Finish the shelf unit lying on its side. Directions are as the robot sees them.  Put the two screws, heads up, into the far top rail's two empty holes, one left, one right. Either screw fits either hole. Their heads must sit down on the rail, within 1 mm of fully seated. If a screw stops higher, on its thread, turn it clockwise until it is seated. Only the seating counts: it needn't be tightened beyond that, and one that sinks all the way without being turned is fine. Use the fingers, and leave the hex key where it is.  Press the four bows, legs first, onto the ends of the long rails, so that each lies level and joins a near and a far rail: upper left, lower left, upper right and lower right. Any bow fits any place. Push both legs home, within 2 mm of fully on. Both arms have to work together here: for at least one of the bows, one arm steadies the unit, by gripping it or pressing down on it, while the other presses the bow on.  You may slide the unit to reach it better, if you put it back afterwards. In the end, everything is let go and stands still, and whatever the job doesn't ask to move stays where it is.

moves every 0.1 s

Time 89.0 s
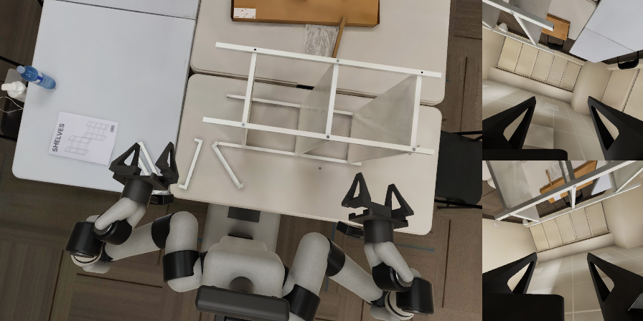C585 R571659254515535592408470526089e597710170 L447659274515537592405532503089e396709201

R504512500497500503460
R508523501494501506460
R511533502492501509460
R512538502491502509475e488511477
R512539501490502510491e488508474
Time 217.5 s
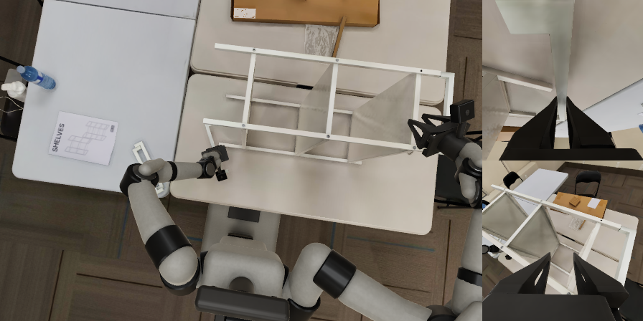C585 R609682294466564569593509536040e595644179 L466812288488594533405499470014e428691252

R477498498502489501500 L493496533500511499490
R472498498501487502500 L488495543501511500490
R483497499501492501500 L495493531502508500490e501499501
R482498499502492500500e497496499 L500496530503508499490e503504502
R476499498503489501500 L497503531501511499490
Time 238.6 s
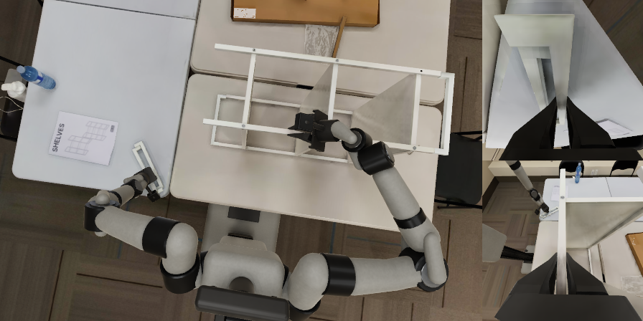C585 R529702288427567509513500599015e602671202 L388823262486596524413499450014e402692229

hold
L500495502
L500490501
L499477502
L495466501
L504457511501501504490
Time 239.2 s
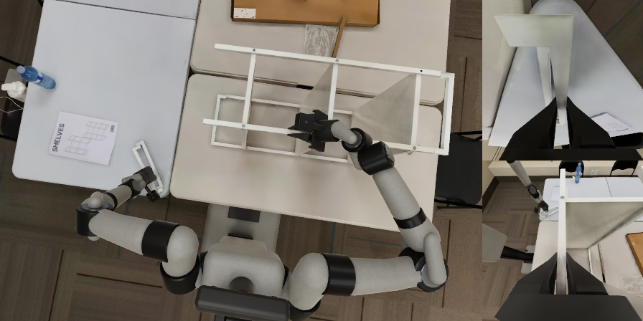C585 R529702288427567509513500599015e602671202 L390817262487596523413501450014e401687228

L516452521502504507490
L527451529502506506490
L527451529501506506490
L522450528501506506490
L523451525501506506490e497475482
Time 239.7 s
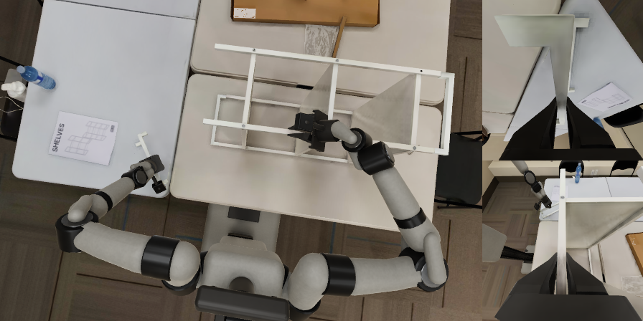C585 R529702288427567509513500599015e602671202 L403792274479595524410491458014e401668222

L524453524500506505490e497479483
L523453524500506505490
L522455519498506504490
L524452523499506503490
L526449529500506502490
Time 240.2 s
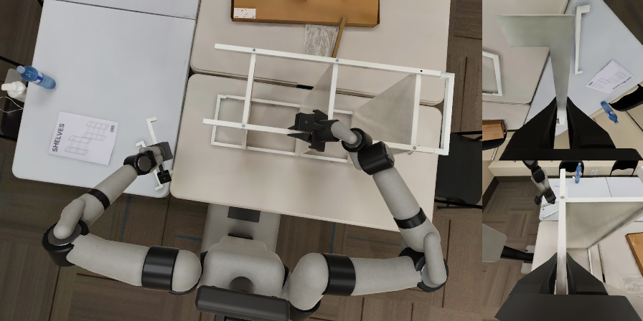C585 R529702288427567509513500599015e602671202 L416770284476594522406483469014e401660218

L526451527499507501490
L528453525497508499490
L527453525497508499490
L524453527497507498490e502498510
L523453526497507497490e502500513
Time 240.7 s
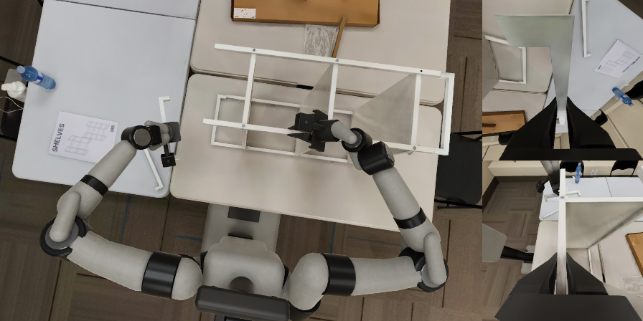C585 R529702288427567509513500599015e602671202 L430745299482596521403485483014e404656222

L522457523496507494490
L520463517494508494490
L523456525497509492490
L526450529500510491490
L525452528503509491490
